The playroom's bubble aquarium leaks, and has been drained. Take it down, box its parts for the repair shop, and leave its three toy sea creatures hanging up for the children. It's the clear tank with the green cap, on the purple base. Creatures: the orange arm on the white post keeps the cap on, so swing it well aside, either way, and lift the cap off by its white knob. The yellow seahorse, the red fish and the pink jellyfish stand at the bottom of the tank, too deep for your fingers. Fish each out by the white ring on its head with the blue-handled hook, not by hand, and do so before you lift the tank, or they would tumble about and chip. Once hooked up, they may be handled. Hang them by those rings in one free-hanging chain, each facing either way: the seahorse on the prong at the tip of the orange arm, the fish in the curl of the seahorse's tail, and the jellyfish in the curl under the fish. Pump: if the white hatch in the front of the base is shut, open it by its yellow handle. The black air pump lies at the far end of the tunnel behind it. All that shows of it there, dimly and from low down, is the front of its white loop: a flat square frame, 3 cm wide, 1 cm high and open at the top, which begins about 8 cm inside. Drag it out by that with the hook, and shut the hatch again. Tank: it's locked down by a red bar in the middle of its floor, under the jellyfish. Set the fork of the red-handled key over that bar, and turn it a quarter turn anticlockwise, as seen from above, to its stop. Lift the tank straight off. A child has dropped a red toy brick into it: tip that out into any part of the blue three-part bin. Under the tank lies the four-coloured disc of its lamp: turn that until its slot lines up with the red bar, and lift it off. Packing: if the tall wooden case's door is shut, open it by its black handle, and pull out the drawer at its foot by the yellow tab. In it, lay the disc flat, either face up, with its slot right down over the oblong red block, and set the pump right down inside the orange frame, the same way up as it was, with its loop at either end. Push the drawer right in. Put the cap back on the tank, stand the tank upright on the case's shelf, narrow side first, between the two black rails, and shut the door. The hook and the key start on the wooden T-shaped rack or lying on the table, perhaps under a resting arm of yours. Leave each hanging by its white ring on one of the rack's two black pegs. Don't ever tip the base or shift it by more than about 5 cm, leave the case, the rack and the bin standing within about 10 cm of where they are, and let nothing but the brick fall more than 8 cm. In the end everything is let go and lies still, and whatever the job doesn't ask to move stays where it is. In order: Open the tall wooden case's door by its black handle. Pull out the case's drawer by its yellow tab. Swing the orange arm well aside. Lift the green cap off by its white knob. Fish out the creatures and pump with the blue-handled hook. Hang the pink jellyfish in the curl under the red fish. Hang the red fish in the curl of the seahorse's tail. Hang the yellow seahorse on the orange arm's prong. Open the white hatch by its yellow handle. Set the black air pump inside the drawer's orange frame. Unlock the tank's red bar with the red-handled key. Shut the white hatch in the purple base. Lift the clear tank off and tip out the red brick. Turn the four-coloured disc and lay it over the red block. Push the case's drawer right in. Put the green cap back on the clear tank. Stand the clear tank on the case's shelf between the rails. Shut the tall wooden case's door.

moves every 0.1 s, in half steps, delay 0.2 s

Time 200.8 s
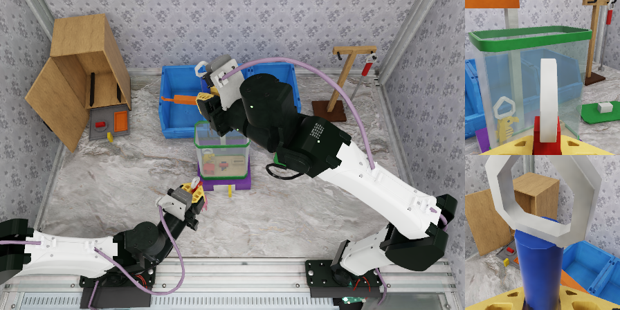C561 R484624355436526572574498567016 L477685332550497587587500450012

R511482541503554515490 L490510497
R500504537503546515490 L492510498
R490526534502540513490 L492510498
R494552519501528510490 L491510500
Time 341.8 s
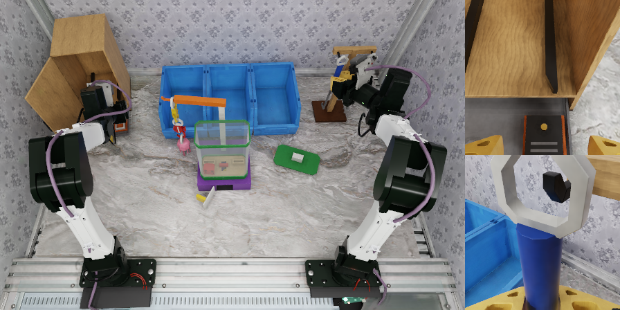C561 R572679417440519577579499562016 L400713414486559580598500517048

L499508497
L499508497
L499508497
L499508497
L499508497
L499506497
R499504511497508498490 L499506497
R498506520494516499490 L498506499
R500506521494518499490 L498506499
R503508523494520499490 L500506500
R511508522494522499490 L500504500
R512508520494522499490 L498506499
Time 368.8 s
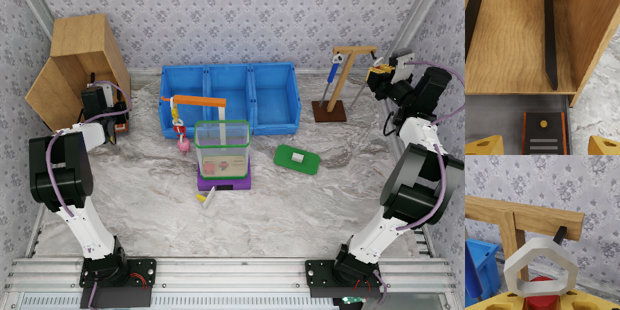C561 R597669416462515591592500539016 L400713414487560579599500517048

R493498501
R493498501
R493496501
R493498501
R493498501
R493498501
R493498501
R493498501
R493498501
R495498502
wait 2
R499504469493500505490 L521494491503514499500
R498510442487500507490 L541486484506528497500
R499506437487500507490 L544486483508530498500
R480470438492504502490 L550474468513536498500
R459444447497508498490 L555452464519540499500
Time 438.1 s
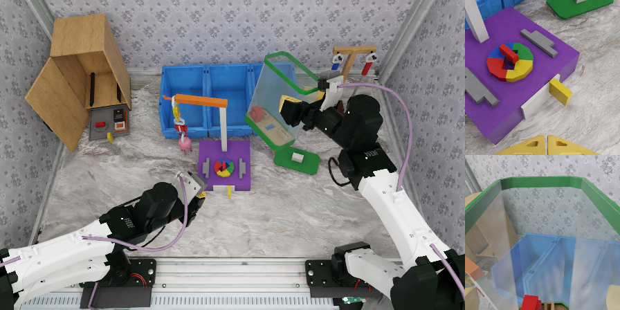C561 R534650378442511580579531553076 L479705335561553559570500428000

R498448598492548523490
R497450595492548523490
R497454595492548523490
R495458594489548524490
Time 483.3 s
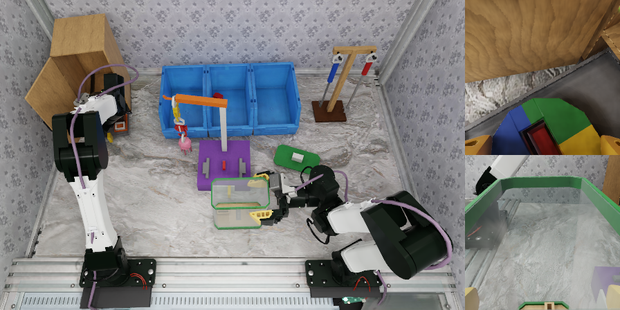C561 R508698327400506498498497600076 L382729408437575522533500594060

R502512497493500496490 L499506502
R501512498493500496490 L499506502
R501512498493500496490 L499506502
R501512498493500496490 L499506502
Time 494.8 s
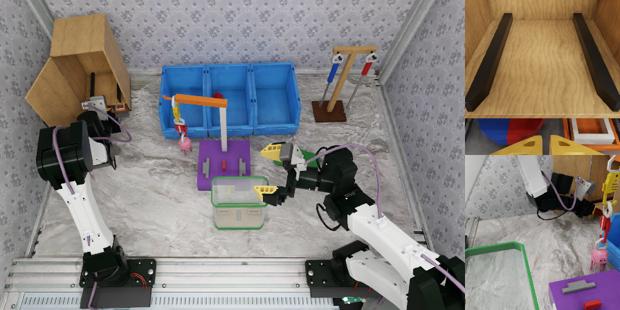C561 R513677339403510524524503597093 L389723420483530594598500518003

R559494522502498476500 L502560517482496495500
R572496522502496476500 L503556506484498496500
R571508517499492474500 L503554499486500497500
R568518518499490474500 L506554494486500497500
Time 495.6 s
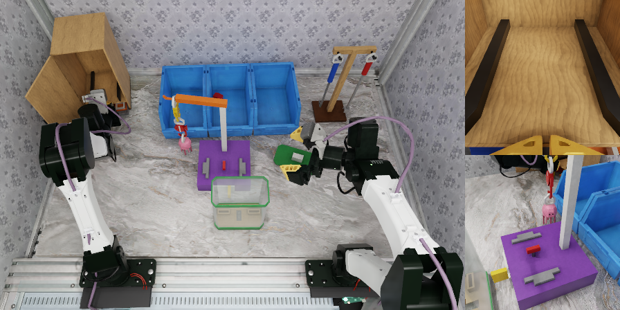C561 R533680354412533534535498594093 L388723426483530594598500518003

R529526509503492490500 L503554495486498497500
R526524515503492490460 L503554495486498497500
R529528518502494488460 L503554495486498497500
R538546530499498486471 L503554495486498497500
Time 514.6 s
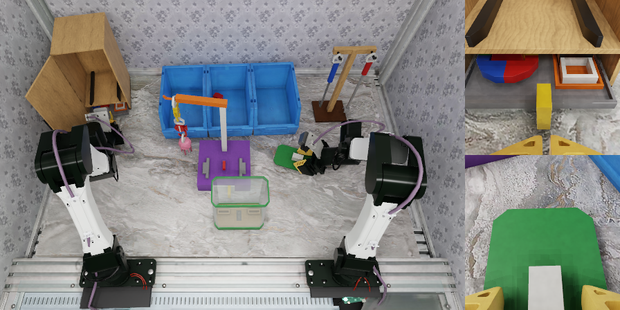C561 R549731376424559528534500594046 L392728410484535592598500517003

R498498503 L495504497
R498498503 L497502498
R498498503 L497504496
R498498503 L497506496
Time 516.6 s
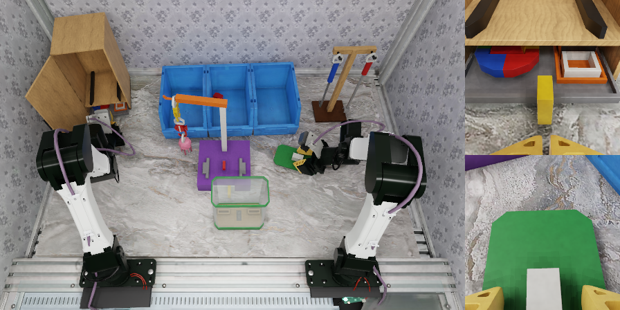C561 R549731377423558528534500594046 L392730410483535592598500518003

L496514539492498498500
L498512540494498499500
L499512543494500499500
L500510541
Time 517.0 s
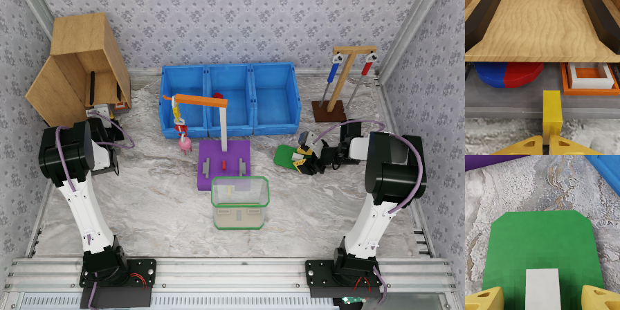C561 R549731377423558528534500594046 L390731416482536592598500519003

L501508531494500499500
L503508527
L504506525
L505506524
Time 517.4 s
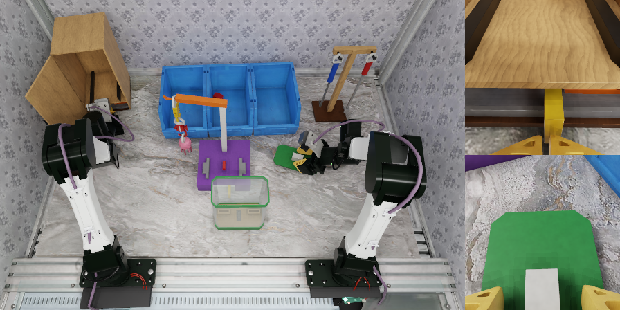C561 R549731377423558528534500594046 L389731422482536592598500519003

L506504522
L506502522497500498500
L505500524
L506496517501502498500
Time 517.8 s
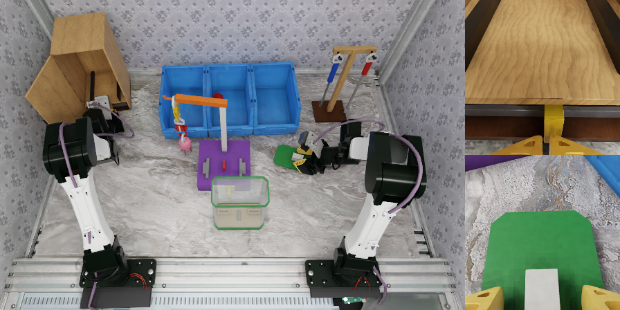C561 R549731377423558528534500594046 L388731424482536591598501520003

L506494510
L507494508
L507494508
L507494508
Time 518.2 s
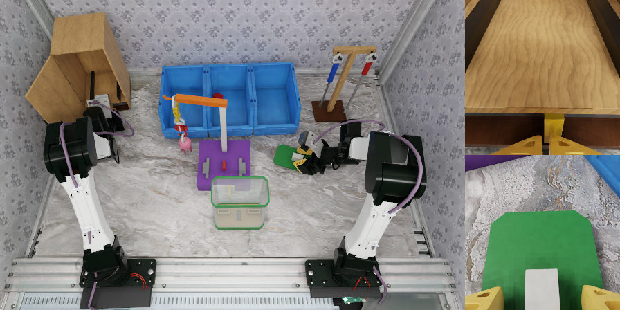C561 R549731377423558528534500594046 L388731425481536591598501520003

L507494508
L507494508
L504494509
L505494507
L504494509
L504494509
L504494509
L504494509
L504494509
L505494507
L505494507
L503494506
L503494506
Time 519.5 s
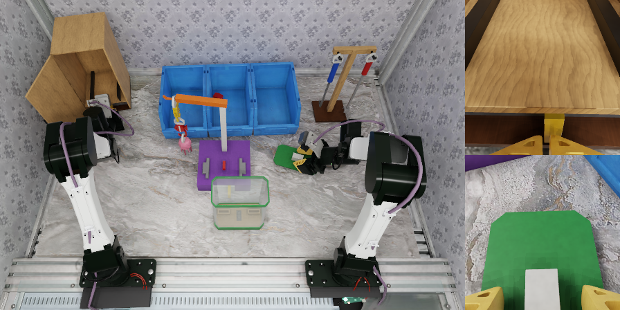C561 R549731377423558528534500594046 L388731425481537591598500520003

R500500500500500500495 L503494506
R500500500500500500495 L503494506
R500498500500500500490 L503494506
R500500500500500500490 L504494505
R500498500500500500490 L504494505
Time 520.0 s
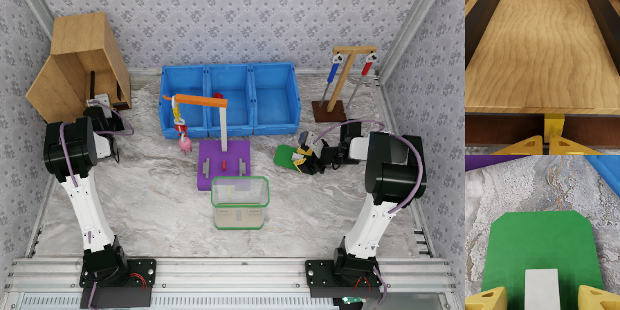C561 R549731377423558528534500594040 L388731426481537591598500520003

R500498500500500500490 L504494505
R500498500500500500490 L504494505
R499498502500500500490 L503494504
R499498502500500500490 L503494504
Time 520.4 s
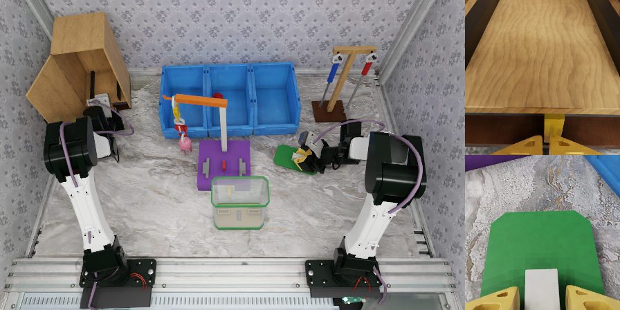C561 R549731377423558528534500594025 L388731426482537591598500520003

R499500502500500500491 L503494504
R500500500500500500491 L503494502
R500500500500500500495 L503494504
R500500500500500500495 L503494504
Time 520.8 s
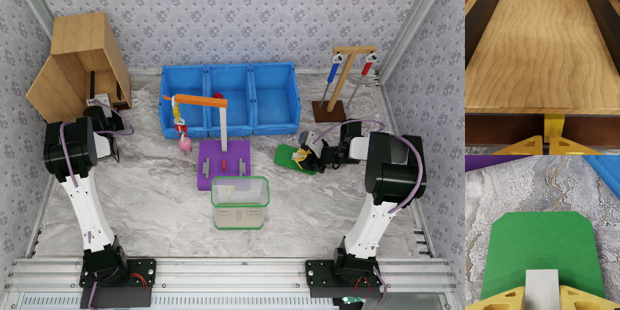C561 R549731377423558528534499594018 L388731426482537591598500520003

R500500500500500500495 L503494504
R500500500500500500505 L503494504
L503494504
L503494504
L503494502
L503494502
L503494502
L503494502
L503494502
L503494502
L503494502
L503494502
L503494502
L502496501
R499468490493500501500 L510476478506504501500
R497436480483500502500 L515460453508506502500
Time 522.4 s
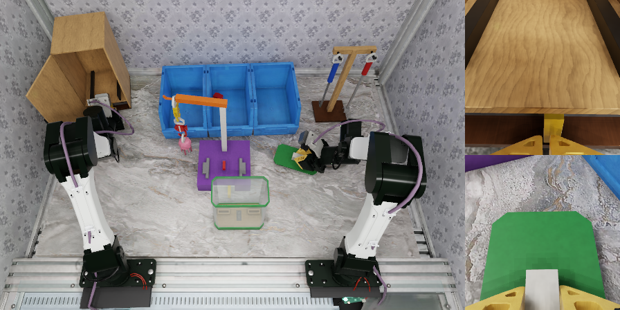C561 R549731377423558528534499594018 L388731426482537591598500520003

R489410475486498501500 L528450438509512500500
R478392474491496500500 L531444428506516501500
R469392469493494501500 L528438433506518501500
R473428471491496500500 L518458448503514502500
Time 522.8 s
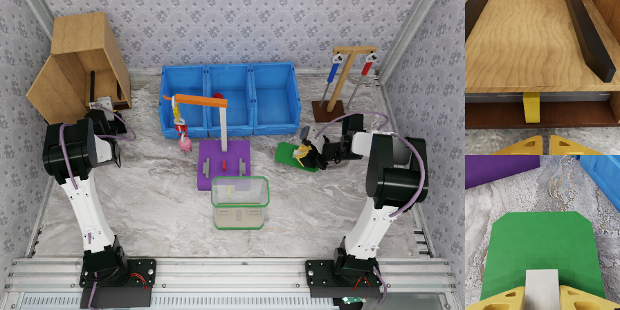C561 R549724377423559526534504594018 L393729421486535593599499515003

R475434470488498500500 L522476441501518503540
R475430467489498499500 L526490430496522503540
R469412469492496498500 L534494416494526503540
R466398471497494496500 L537484418498530503540
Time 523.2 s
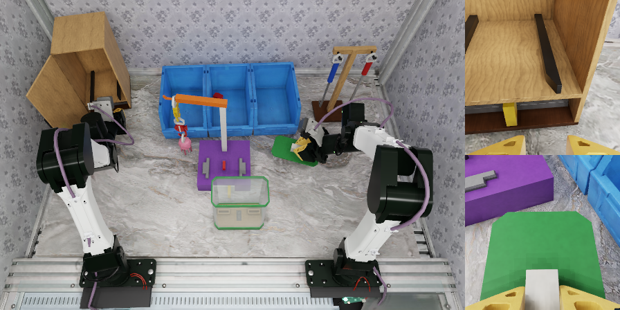C561 R545712374422559522531505595018 L399721416495530595600497506032

R468400471496496495500 L540478421501532503540
R472408468494496494500 L536484419501530503522
R473412466492498493500 L535490417499530502508
R471412465494498494500 L537492418499530502500
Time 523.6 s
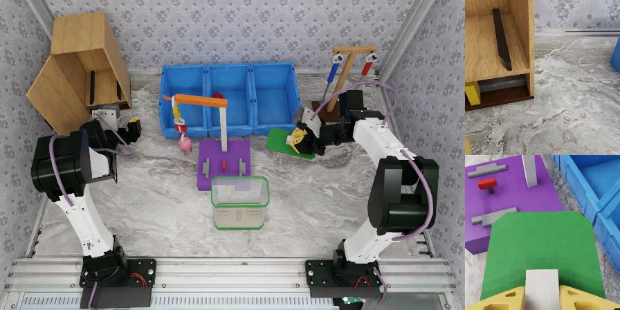C561 R539698373421558520526503596018 L407718407511529595599496489089

R471412465495498493500 L539492419499532502500
R467412461497498494500 L540494417497532501500
R464416457498498495500 L541496415497532501500
R463420452500498496500 L540502412496530500500
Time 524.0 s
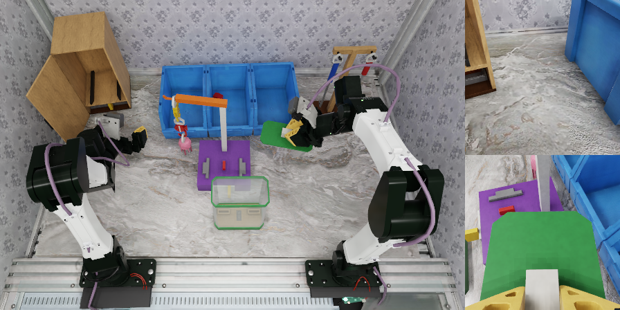C561 R534685371421558517523503597018 L415716398527527592596496473093

R460428445503498495500 L542510409492532498500
R456436439503498495500 L544516405488532498500
R456444439505498496500 L543518407486530497500
R456462436505498496500 L546520406484532496500
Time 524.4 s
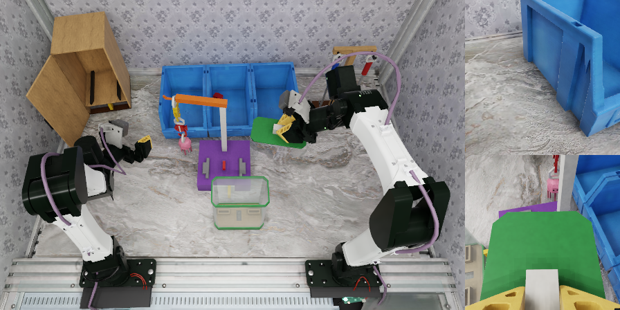C561 R526674365420558513518502598018 L423712389542524587590497457093

R454476435506500497500 L549524404483532493500
R456490439505502498500 L547526407483530493500
R456500439507502499500 L548524406483532493500
R458500444507504499500 L549522408485532494500
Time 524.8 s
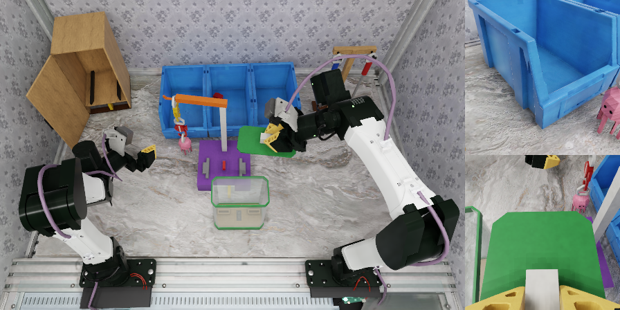C561 R517668353420559508512502599018 L431709380556522580582497443093

R455496445509504500500 L551520405485532494500
R455492445512500502500 L554522404483532493500
R457490446515498506500 L556524405483534493500
R457492446517496507500 L555524407482534492500
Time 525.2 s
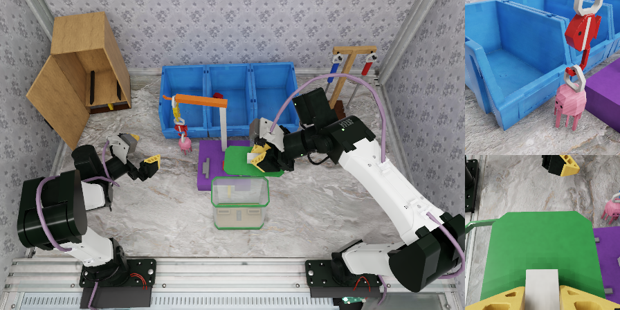C561 R508670340420560503506503600018 L437706371568520571572498431093

R468490466514500508500 L541530420481524494500
R479506484512504507500 L545526413481528494500
R489522499511508504500 L551524405481532494500
R495526502511508504500 L545524411481528494500
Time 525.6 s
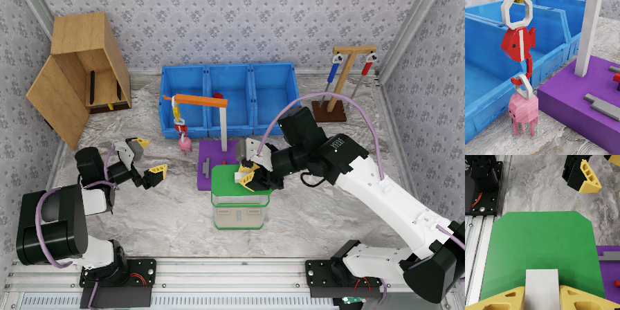C561 R502671329419559497498502600018 L445704364578518560561499421093

R496524503510506503500 L548524406481530494500
R501520507511508504500 L550524402481532494500
R500514509511508504500 L543526412481528494500
R500500509511506504500 L544522410481530494500
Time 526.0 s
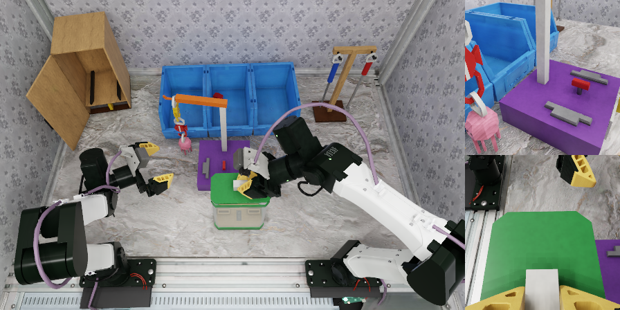C561 R501677327420560496498504600018 L453701356587516547548501412093

R499484511512504507500 L545522408481532494500
R499480511512502507500 L538524416480526495500
R499480511512502507500 L539522414481528496500
R497480510512502507500 L542522413480530498500
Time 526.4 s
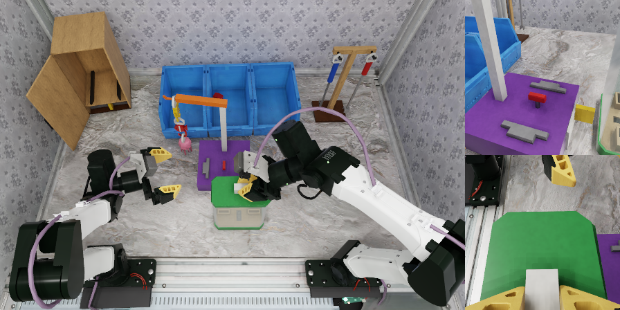C561 R502680327421561496499505600018 L461697347594514532532503405093

R497480510512502507500 L535524421480526498500
R497480510512502507500 L530524425480524498500
R497480510512502507500 L524526433478520499500
R497480510512502507500 L523528435478520499500
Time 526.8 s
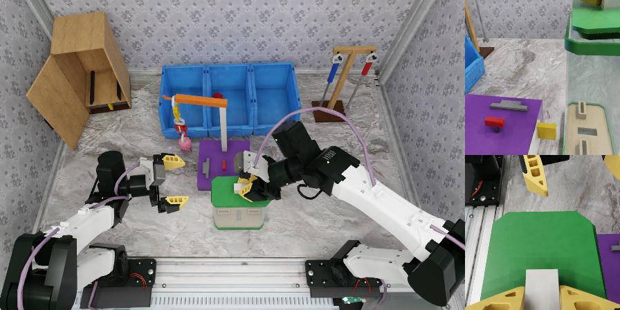C561 R502680327421561496499505600018 L469694338598512517516506402093

R499480511512502507500 L517526441479516500500
R499480511512504507500 L511524451481512501500
R497480510512502507500 L506522457483510502500
R497480510512502507500 L503524463485508503500
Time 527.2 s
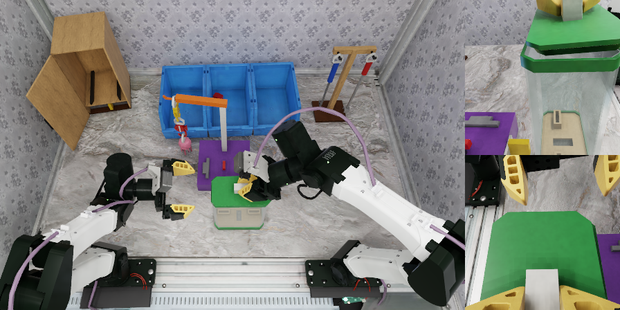C561 R502680327421561496499505600018 L474693332599511505505505400093

R499480511512502507500 L501524466485506503500
R499480511512504507500 L498526471485504503500
R497480510512502507500 L494526483485500503500
R497480510512502507500 L490526494485494506500
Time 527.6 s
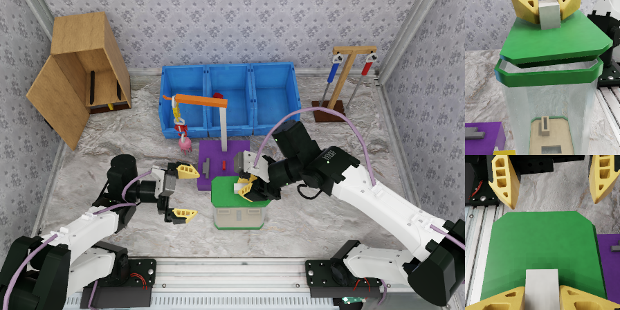C561 R502680327421561496499505600018 L477692328599510500499506400093

R497480510512502507500 L488528498485494506500
R497480510512502507500 L489528496484494505500
R499480511512504507500 L489528496484494505500
R499480511512504507500 L489528496485494506500
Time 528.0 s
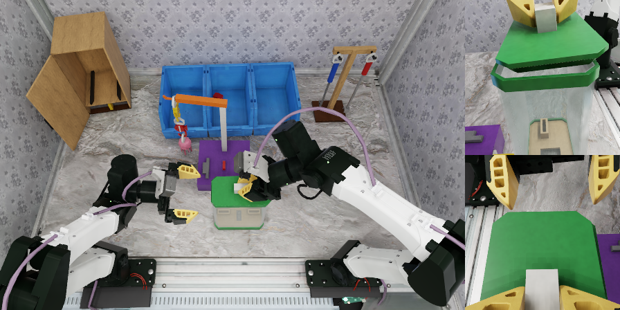C561 R502680327421561496499505600018 L477692328600510499498507400093

R499480511512502507500 L489528496483494506500
R499480511512502507500 L489530496483494506500
R497480510512502507500 L489530496483494506500
R497480510512502507500 L489530496483494506500
R497480510512502507500 L489530496483494506500
R497480510512502507500 L489530496483494506500
R497480510512502507500 L490528494483494506500
R497480510512502507500 L490526494485494506500
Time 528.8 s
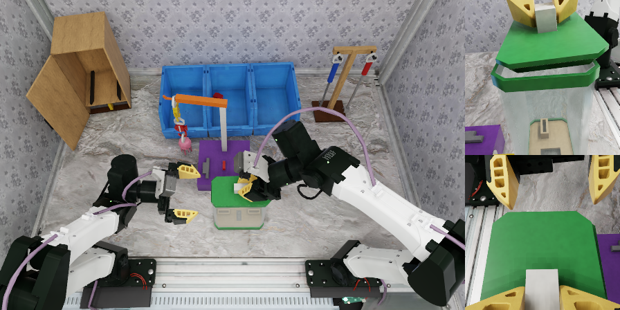C561 R502680327421561496499505600018 L477692328599510499498507400093

R499480511512504507500 L491522495488496505500
R499480511512504507500 L493520496491496504500
R499480511512504507500 L494520494492496502500
R499480511512502507500 L493518496494496503500
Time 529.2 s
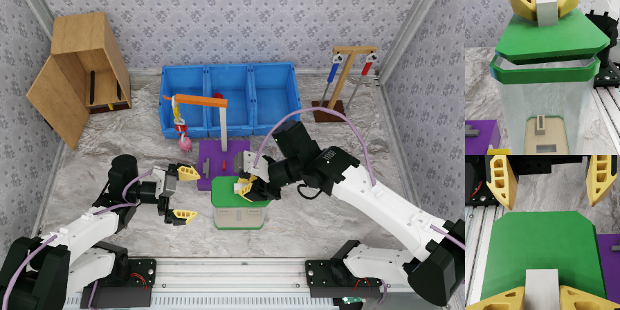C561 R502680327421561496499505600018 L477693328599511499499503400093

R499480511512502507500 L493518496494496503500
R497482510512502507500 L493516496494496503500
R497482510512502507500 L493516496494496503500
R497482510512502507500 L493516496494496503500
R497482510512502507500 L493516496494496503500
R498482508512502507500 L493516496494496503500
R500482509512502507500 L495516497494496503500
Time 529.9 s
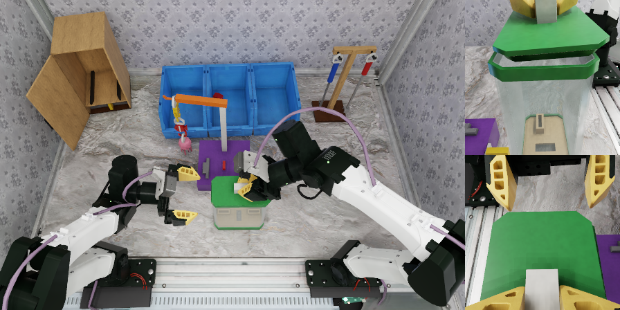C561 R502680327420560496499505600018 L477693328599511499499503400093

R500482509510504506500 L495514497494496503500
R500484509510502506500 L495514497494496503500
R498484508510502506500 L495516497494496503500
R498484508510502506500 L495514497494496503500
R498484508510502506500 L493514496494496503500
R500484509510502506500 L493514496494496503500
R500484509510502506500 L495514497495496502500
R498484508510502506500 L495514497495496502500
R498484508510502506500 L495514497495496502500
R500494512514506508500 L495516497495496502500
R504502514520508509500 L495516497495496502500
R503506511517506507500 L495516497495496502500
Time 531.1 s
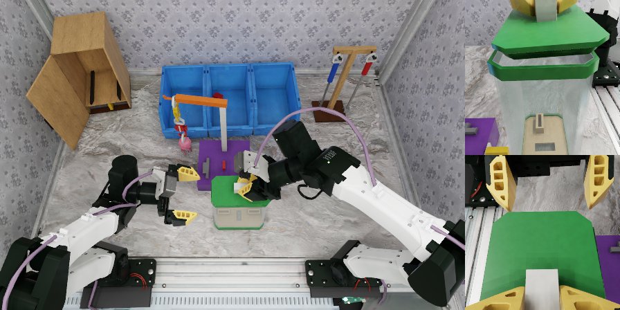C561 R502680327420560496499504600018 L477693328599511499499503400093

R501506510511506504500 L495514497494496503500
R497506514507504504500 L495516497494496503500
R495512513505504503500 L495516497492496502500
R496514511 L495516497492496502500
